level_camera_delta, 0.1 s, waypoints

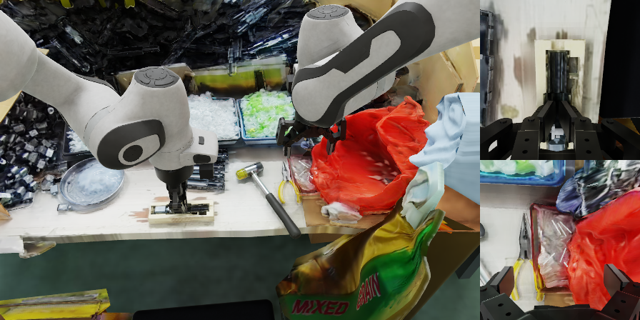R 141 642 632, 1 100 0, 100 -1 8, 85. L -139 693 530, 0 100 0, 4 0 -100, 11. Camera 727, -1 72 69, 100 2 0

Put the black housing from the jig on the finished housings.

R500500500500500501500 L499480498500501500501
